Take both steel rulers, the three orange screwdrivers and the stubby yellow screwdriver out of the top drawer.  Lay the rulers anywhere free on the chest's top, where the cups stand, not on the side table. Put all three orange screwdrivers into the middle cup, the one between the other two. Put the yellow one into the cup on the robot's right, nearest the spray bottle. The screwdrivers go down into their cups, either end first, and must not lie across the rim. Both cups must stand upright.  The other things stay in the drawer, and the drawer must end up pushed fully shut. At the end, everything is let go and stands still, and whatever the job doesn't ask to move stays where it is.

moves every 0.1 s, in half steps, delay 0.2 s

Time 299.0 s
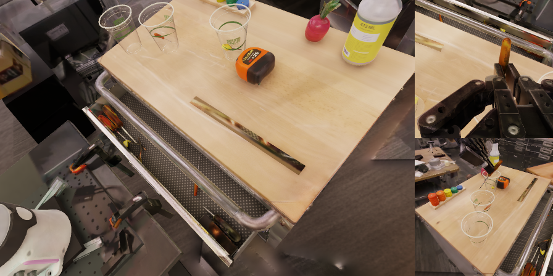C559 R446563385479575437406502533010e389522343

hold
hold
hold
hold
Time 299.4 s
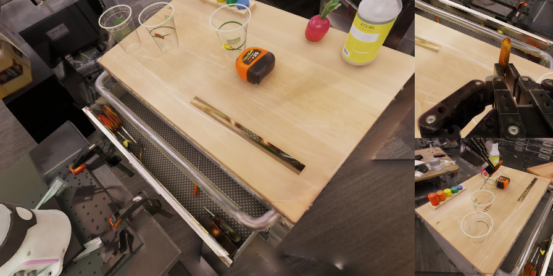C559 R446563384477574437406500534010e391522343

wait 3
R505528508
R513556515
R519568519
R527588516
R533596514500498494490
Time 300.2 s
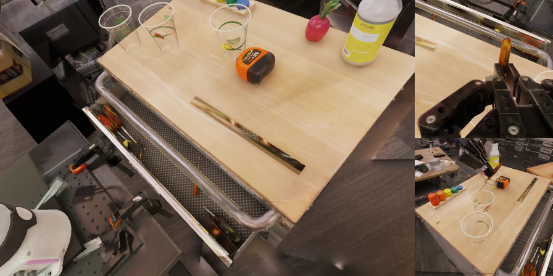C559 R445566386476574438406498535010e391523343

R531586510500498494490
R526582506500498494490
R522574505500498494490
R522566503
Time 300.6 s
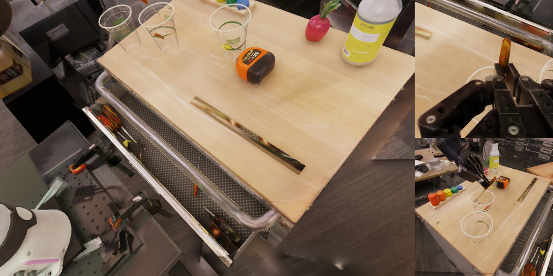C559 R446576388475574438406498535010e392527344

R520556501
R518550499
R518544499
R516542497
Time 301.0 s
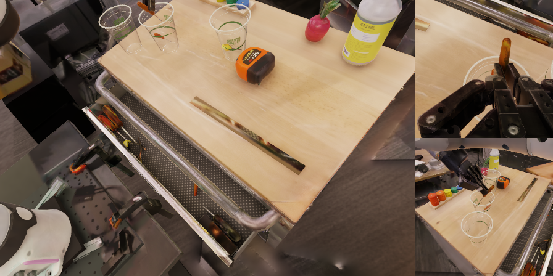C559 R447584389475574437406498534010e392530345

R516540497
R516540497
R516540497
R516536497500498494490
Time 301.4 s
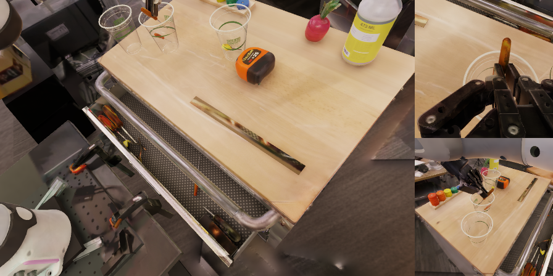C559 R447587389475574437406498535010e392532345

R516530497500498494490
R514526497500498494490
R514522497502498494490
R516520497502498494490
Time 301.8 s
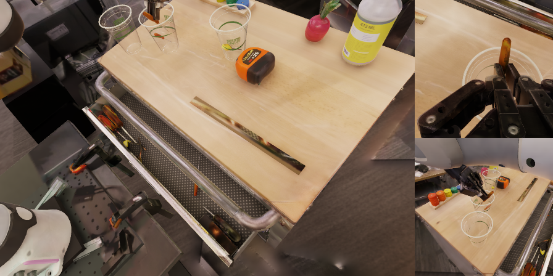C559 R447590389475574437406498534010e391533345

R516518497502500494490
R516518495
R514516495
R510510495
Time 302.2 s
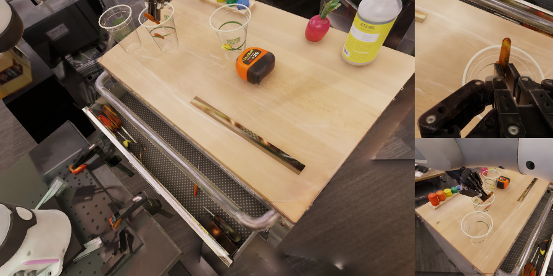C559 R447590389476574438406498534010e391533345

R506504496
hold
hold
hold
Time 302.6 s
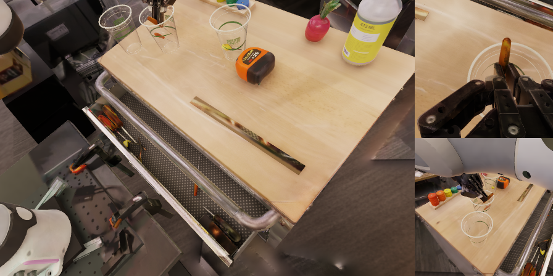C559 R449592389477575438406500535010e390534346

hold
hold
hold
R500500500498498502514
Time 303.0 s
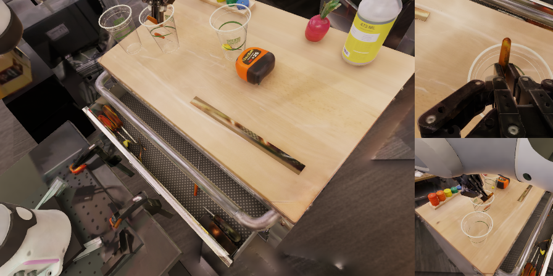C559 R449592389477575438406501535010e389534346

R500500500498498500505
R500500500498498500509
hold
R502476502500500500505
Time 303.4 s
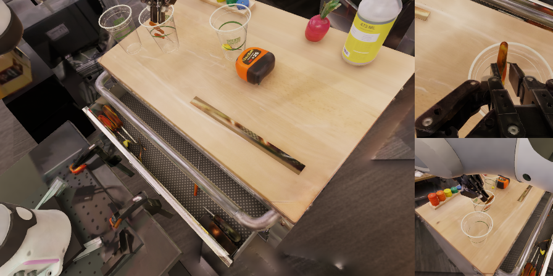C559 R449592388477575438406500534017e389534346

R502454502
R502426494504500498500
R497404482510500499500
R491402458518502497500
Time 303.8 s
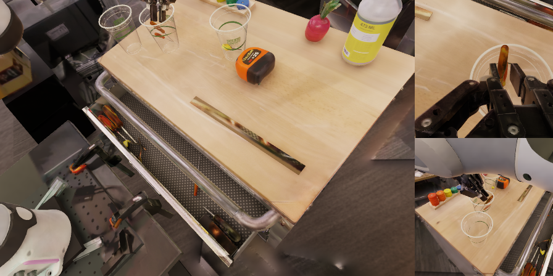C559 R450590389479575438406501534021e389533346

R484408435522506497500
R484444403526512494500
R486480377526516494500
R490510350526520494500
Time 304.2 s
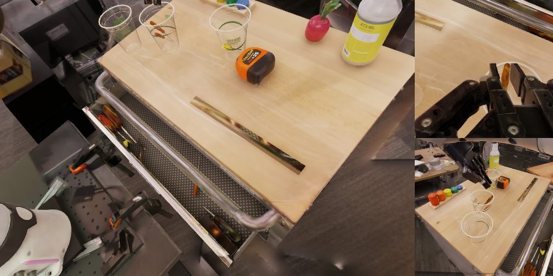C559 R451577385482580443406503533021e381528345

R495526332526522494500
R497532322526522492500
R498534320525522490500e390486471
R499542322527520486505e398494470
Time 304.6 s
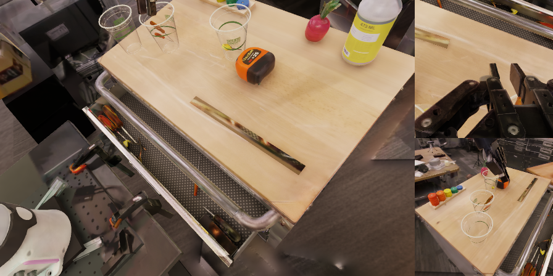C559 R452575368481588456409501541021e364525344

R497550328527518484505
R497562336531514482500
R498570340531514480500
R502574342531512478500
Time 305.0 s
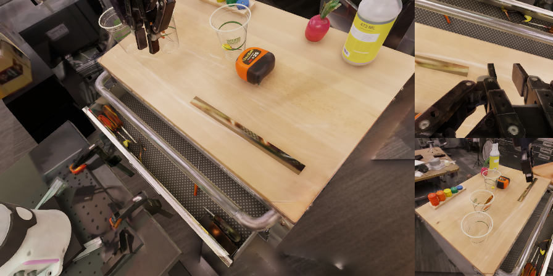C559 R455578344483594470413500550026e352523340

R504574341531512478500
R504576343531512478500e461508484
R504576345529514478500e477500489
R501590358529514478500
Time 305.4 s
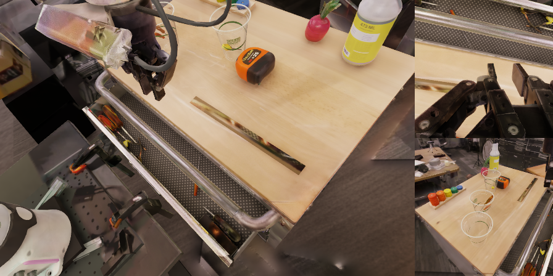C559 R457587323491599487417499555026e345524338

R498606372529512478500
R493628390527510480508
R492644402523510482508
R488610433515508491506
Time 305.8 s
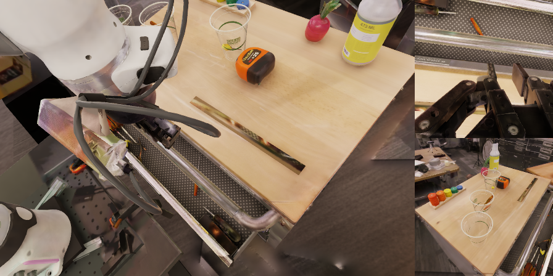C559 R460598304503600503420500560027e344525338

R487570457508504497500
R491534483
R492520497
R490518499
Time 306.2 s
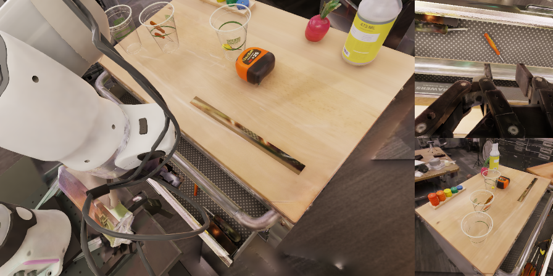C559 R459611294510599510422501563034e347526339

R490518497
R490518497
R492514497
R496508496
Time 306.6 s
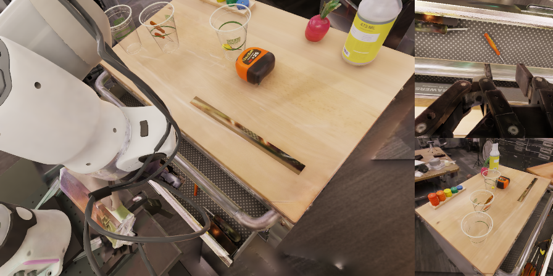C559 R459612294510599511422501562034e348525339

R500502496
hold
hold
hold
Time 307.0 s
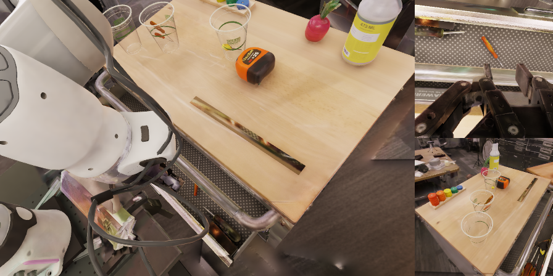C559 R458614294509599512422500563034e348523339

hold
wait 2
R500528498494504502500
R500558496490508507500
R500572494489512509500
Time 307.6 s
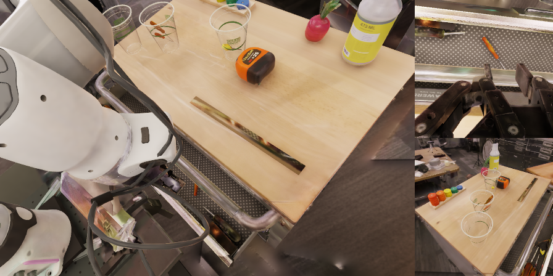C559 R458614293509599512422500563034e349523339

R502574494489514511500
R504564498489514509500
R506554498490514507500
R506544500492512505500
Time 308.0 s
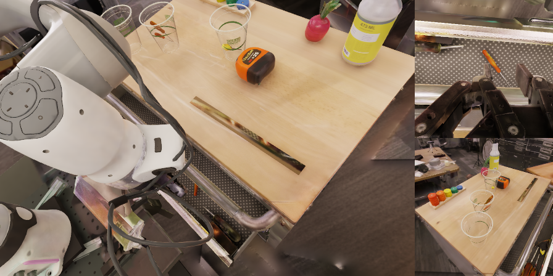C559 R457623292505600507424499565034e352525341

R506536500492512505500
R506530498492510505500
R506526498492510503500
R506524496492508503500
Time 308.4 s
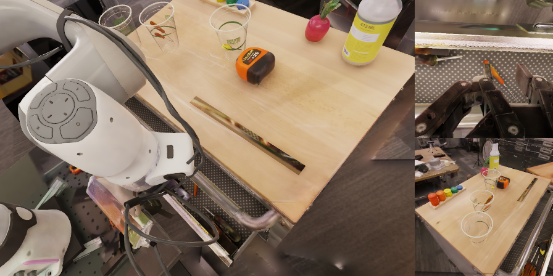C559 R457630292502600504426499567034e355527342

R506522496494508502500
R506522496494508502500
R506518496494508500500
R508512495494508500500
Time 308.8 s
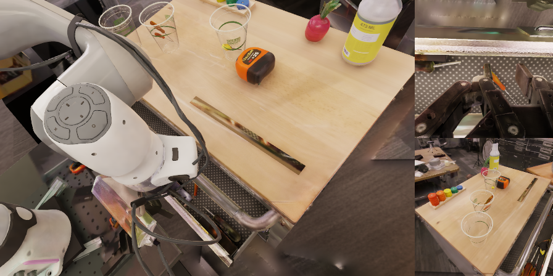C559 R456633292501600503427498568034e356528343

R508508495494508500500
R508504495494508498500
R508504495494506498500
R508504493494506498500
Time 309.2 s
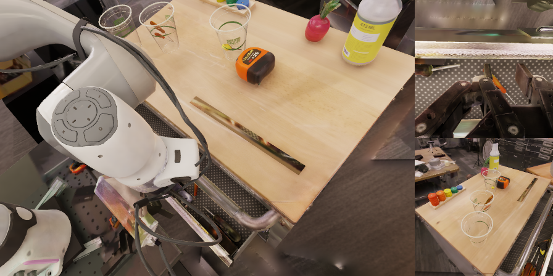C559 R456635292500600503427498569034e357529343

R506502496494504500500
R504502496
hold
hold
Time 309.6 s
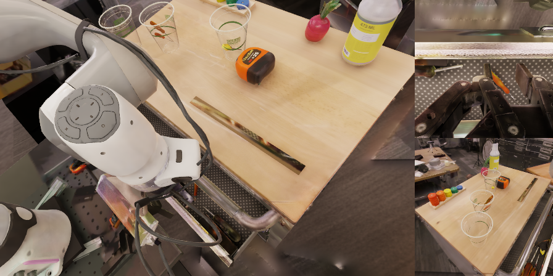C559 R457635292501600501429500570034e357530344

hold
R496498502
R494498502
R494498502
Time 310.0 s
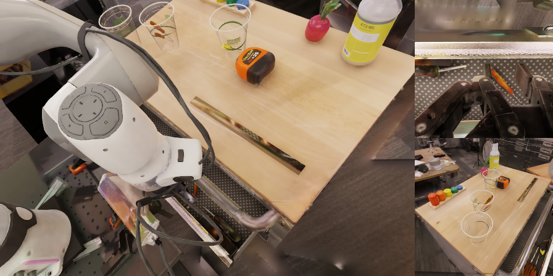C559 R458636291501600500429501571034e357532344

R494498502
R494498502
R494498502
R496498502
R496498502
R498498502
R498496502
hold
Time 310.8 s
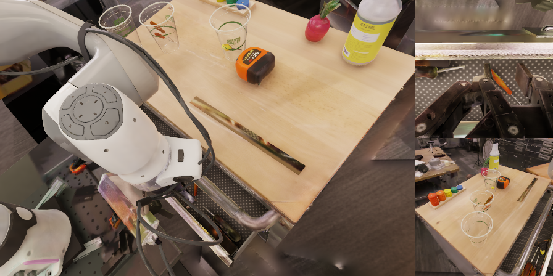C559 R457636291500600500429500571034e357532344

hold
hold
hold
R496500500
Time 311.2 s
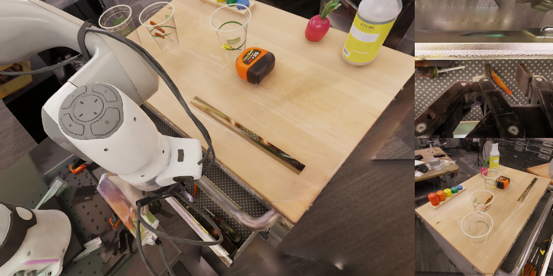C559 R457635291500600500429500570034e357531344

R494500496
R492500495
R489500491
R487500489
R487500489
R485500489
R485500489
R485502489
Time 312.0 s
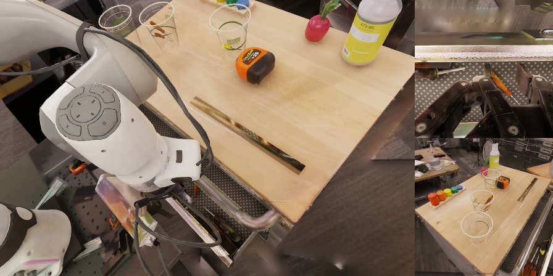C559 R457635290500600500429500571034e357531344

R485502489
R485502489
R487502489
R485502487
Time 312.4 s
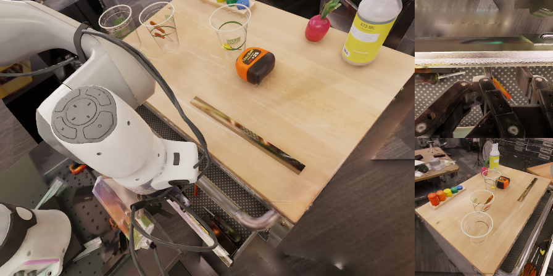C559 R456635289500600499430500571034e356531344

R483502485
R481502481
R479502479
R479502481
R481502483
R483502485
R485502487
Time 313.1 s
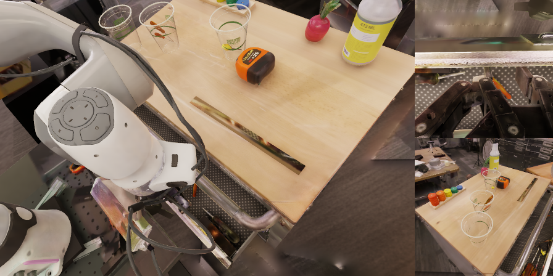C559 R455635289500600499430500571034e356531343

R485502487
R485502487
R485502487
R485502487
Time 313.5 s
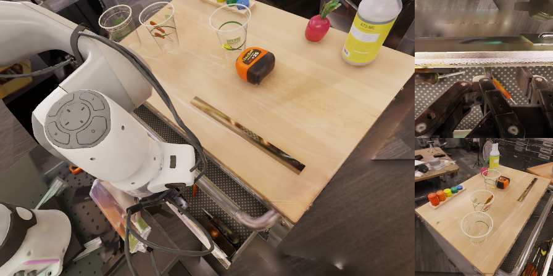C559 R455635289500600500430500571034e355531343

R485502487
R485502487
R496502498502498498500
R507504508506498496500
R513504515513496487500
R520504523521492481500
R524506527526490474500
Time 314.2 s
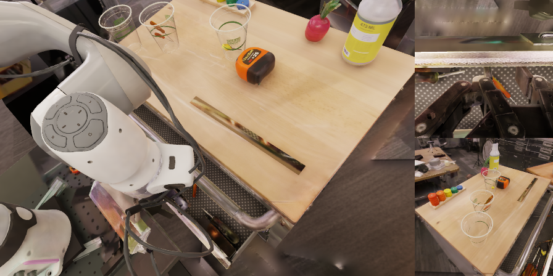C559 R455635289501600502429500571034e355531343

R524508529528488472500
R524512529528488472505
R526516528528488472505
R526520528528488474506
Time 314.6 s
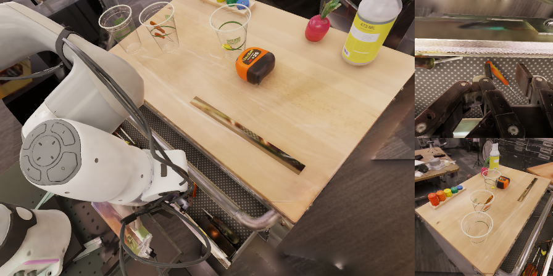C559 R457635292512598514426499567034e355530343

R526522526527488478500e555480509
R523520521523490482500e559480508
R523520517517492487500
R521520517515494489500
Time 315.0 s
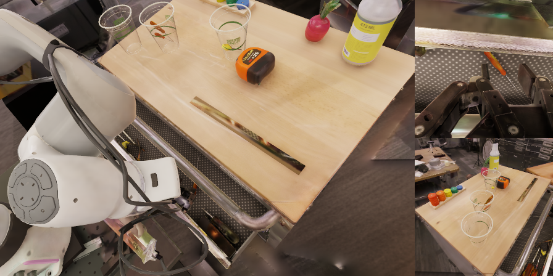C559 R459637295522594527422500562040e357529343

R521520519511492491500
R521522519512492493500
R521522519510492493500e549496507
R521518515508496495500
